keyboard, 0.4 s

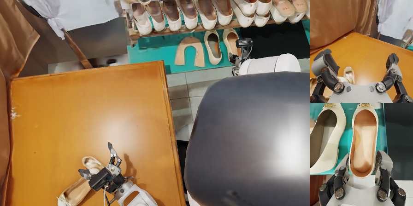R 435 1125 565, -10 62 78, 99 3 10, 58. L -219 837 25, -69 0 72, 72 -1 69, 120. Camera 1030, 0 97 25, 100 0 0

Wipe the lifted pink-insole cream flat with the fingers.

R> z18
